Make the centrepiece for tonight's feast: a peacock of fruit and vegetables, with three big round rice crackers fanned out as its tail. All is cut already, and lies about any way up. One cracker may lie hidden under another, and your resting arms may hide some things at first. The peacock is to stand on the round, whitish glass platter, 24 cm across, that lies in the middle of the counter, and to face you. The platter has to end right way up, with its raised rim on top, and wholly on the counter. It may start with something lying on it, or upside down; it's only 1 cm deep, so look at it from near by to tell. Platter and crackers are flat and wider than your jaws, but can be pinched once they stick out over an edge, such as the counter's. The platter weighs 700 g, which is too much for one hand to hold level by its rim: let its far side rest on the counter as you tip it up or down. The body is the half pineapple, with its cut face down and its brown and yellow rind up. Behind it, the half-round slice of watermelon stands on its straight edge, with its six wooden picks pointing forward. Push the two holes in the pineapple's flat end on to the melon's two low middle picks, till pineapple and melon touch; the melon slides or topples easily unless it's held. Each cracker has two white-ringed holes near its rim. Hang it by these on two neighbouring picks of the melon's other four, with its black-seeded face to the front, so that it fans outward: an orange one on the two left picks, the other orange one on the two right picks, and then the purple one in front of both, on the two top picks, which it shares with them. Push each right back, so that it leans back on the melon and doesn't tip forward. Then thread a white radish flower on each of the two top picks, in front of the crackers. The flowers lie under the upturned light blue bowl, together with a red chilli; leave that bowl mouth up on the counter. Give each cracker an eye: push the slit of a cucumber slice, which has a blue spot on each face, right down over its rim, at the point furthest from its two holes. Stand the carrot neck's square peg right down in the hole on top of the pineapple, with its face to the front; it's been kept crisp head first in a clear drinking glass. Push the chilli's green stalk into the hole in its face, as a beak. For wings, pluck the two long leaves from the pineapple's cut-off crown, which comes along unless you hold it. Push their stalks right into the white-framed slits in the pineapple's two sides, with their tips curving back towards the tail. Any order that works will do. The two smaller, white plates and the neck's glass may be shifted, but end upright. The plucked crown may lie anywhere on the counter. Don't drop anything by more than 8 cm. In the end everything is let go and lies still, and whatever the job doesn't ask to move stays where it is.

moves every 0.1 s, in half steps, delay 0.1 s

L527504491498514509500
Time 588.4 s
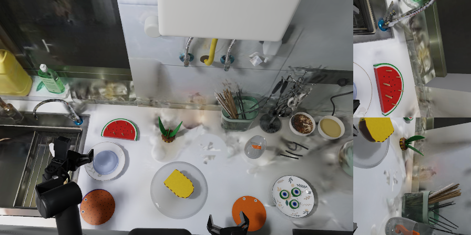C563 R555784299489531595599501512107e565735166 L416777359519556580596506473107e426779247

L552508484494528516500
L563512479491534521500
L563512479493532521500
L565512478493534521500
L565512478493534521500e445478503
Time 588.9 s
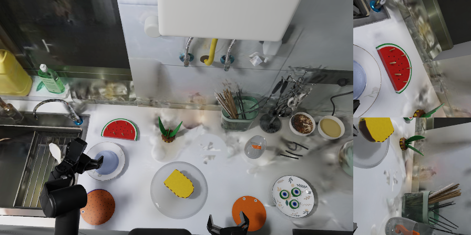C563 R555784299489531595599501512107e565735166 L429779355529564571585517450107e416776245

L565510478493534521500
L566512476493534519500
L563510479493534521500
L563508479493534521500
L563508481493534521500
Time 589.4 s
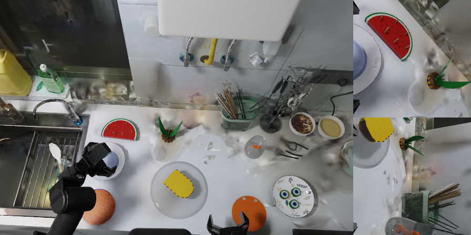C563 R555784299489531595599501512107e565735166 L445782349536574557562526426107e404770249

L563508481493534521500
L563508481493532521500
L561510479493532521500e491478552
L561510479495534520500e500480552
L563512481495534520500
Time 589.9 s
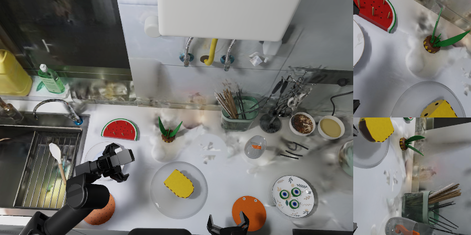C563 R555784299489531595599501512107e565735166 L461784344537584541532529410107e399763262

L561510481493534521500
L561508481493534521500
L558508484495532520500
L562510483495532520500
L561510481493534521500
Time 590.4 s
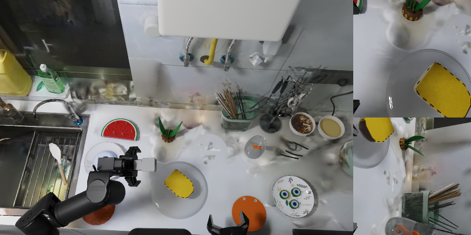C563 R555784299489531595599501512107e565735166 L477787338531592525499526403107e402757277

L561508481493534521500
L560508484495532520500e537464567
L562508483495532520500e539458568
L560506484495534520500
L559508482493534521500
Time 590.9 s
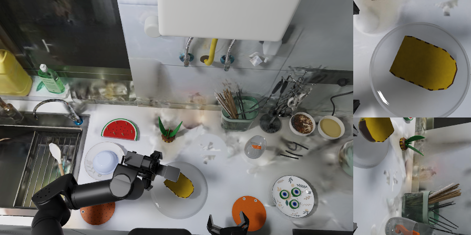C563 R555784299489531595599501512107e565735166 L493789333519598511466517407107e412750292

L535506491497518511500
L531504494498516509500e526462536
L534508489495520514500e532452543
L533502493498520515500
L519502495498512507500
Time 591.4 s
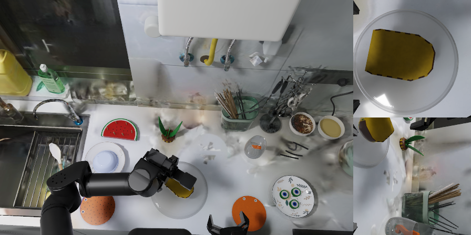C563 R555784299489531595599501512107e565735166 L503791330509600504447508416107e422743302

L515502496499510504500
L517504495498510507500e519464524
L519504493498510507500e522456527
L511498501502508506500
L510502499499506504500
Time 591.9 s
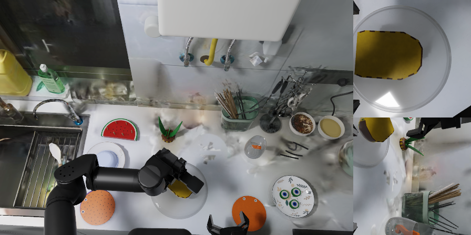C563 R555784299489531595599501512107e565735166 L508791328504600501439504421107e427736307

L512504497499506504500
L511502495499506504500e516472514
L511502495499506504500e517468516
L507498502501504504500
hold
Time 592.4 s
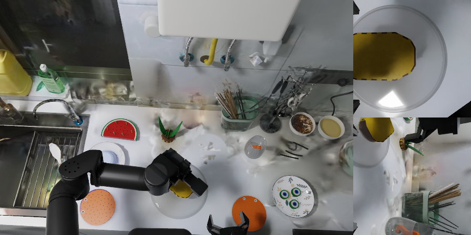C563 R555784299489531595599501512107e565735166 L511792327501600500435501424107e431732309

hold
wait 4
L501526502
L501544502499500502500
L497538497
L499530498
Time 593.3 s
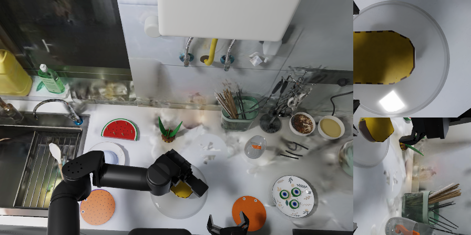C563 R555784299489531595599501512107e565735166 L511797328500600500435499424107e432734309

L500530500
L499530498
L500516500e502498501
L500514500e501496502
L499512502
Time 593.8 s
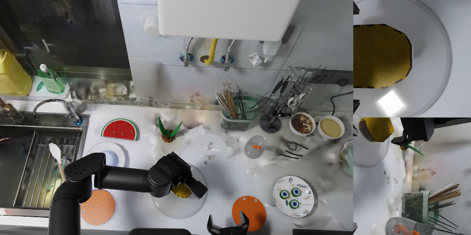C563 R555784299489531595599501512107e565735166 L511803327500600499434499425107e433736308

L498514501
L499514498
L499514498
L501514498
L499512498
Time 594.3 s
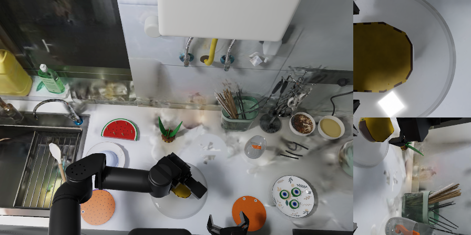C563 R555784299489531595599501512107e565735166 L511806328499600500435499424107e433737308

L499506498500498500460
L500504500500498500460
L500502500502500499460
L500500500502500499460
L500502500500500500460
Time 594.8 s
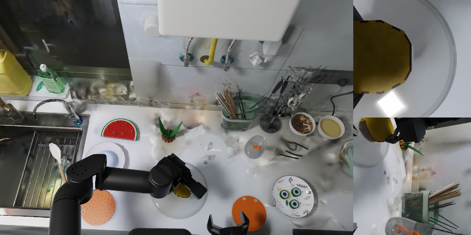C563 R555784299489531595599501512107e565735166 L511807328499600500435500424082e433737307

L500502500500500500460
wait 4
L481478491500510500490
L464454483500518500490
L447464481502526499490
L439488475501532498490
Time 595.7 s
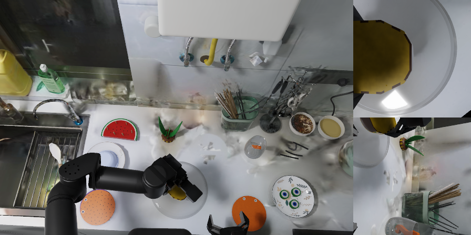C563 R555784299489531595599501512107e565735166 L506802325499600500428499430082e427734307

L456500483500520500490
L458500482500520500490
L446500475502528499490
L454500483502518501490
L458498482500520500490
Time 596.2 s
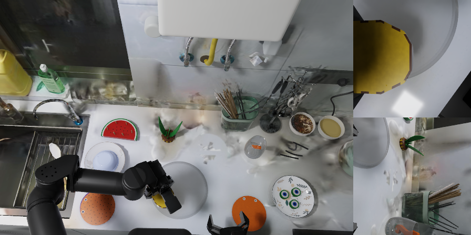C563 R555784299489531595599501512107e565735166 L493803319499600500415499448082e412731304

L446500475499530498490
L455500485500520500490
L456500483502520501490
L446500477502528499490
L455500481500520500490
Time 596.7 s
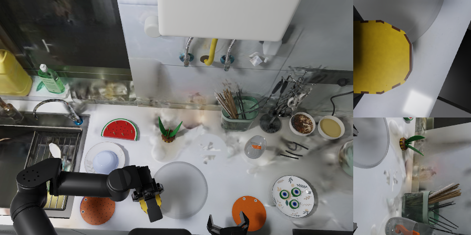C563 R555784299489531595599501512107e565735166 L482804313500600500405500468082e401727299

L458498484502520499490
L453500478502526499490
L456502483501518502490e465494470
L467504486500514500490e472500474
L472506487499514498490
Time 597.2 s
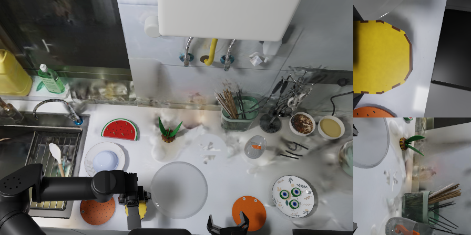C563 R555784299489531595599501512107e565735166 L470805308499600501401499487082e391723292

L472506489500514500490
L479504493500510500490
L489506499
L496510501
L498512501
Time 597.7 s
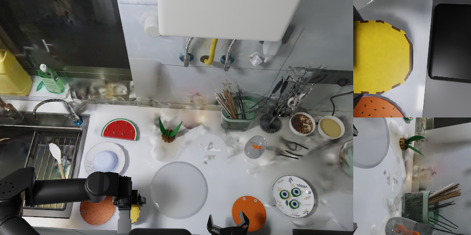C563 R555784299489531595599501512107e565735166 L466807306500600500400500495082e388723289

L498512501
L500510500
L500510500
L500510500
L501504502
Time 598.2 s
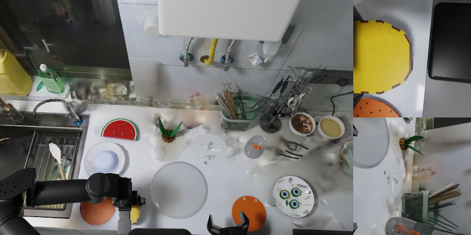C563 R555784299489531595599501512107e565735166 L465810306500600500400500495082e388724289

hold
hold
hold
L501498502502502499521
L500498500502502499521
L500498500500500500518
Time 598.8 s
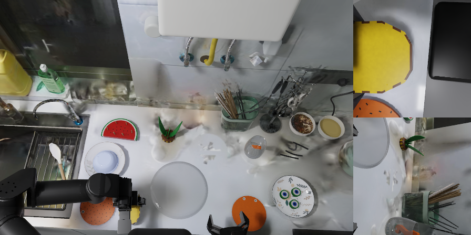C563 R555784299489531595599501512107e565735166 L465811306500600501400500496090e388724289

L500500500500500500506
hold
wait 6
R502504483506498490493 L503470503
R502510468512496482493 L503440505
R501522458509496481494e545474498 L506426509502498499500
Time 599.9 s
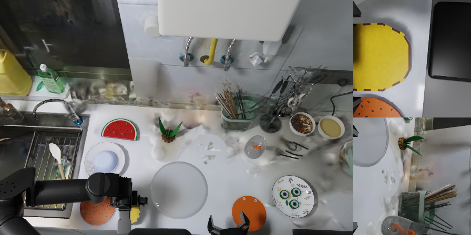C563 R556783297489527596599495513104e566733166 L465807306500600500400500496102e388723290

R501520458511496480490e561476504 L524448529502492499500
R496518455511492480492 L542470549502488499500
R499522457509494481494 L548478555502486499500
R503520458511494480491e528492505 L546480556500486500500
R506518459511494480492e533494508 L546482556499486498500
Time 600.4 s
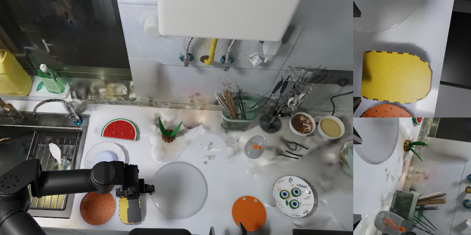C563 R556787287490517598596475515092e573729166 L473797315499600500401499487102e393721295

R499518459511494480494 L546484556501486498500e543514530
R502516460511496480492 L546484556500486500500e547514529
R506518461511496480494e512502505 L550484553498484501500
R507516463513496478495e517504508 L550484553500484500500
R503516464513494478492 L548484553501486498500
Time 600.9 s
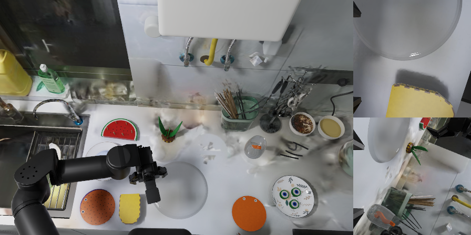C563 R557790276487507599588456515080e576729167 L485793329499600500404499473102e406722303

R503516466513494480493 L548482555499486498500
R506516467513496480495 L546482556500486500500
R506516469513496480492 L548482555500486500500
R504518470513496480493e510510508 L548482553500484500500
R504518470513496480495e515508508 L546482556500484500500
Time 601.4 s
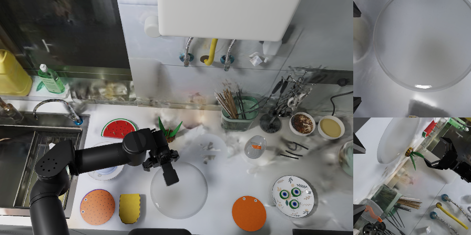C563 R557793267483497598577438512070e576731168 L497789343500600500408500461102e419722309

R497522466514494475491 L527488532500492500500
R498524463519494470492 L509494510
R499528467521494470488
R499530473519494470492e510522514
R495534481519494470489e513524517
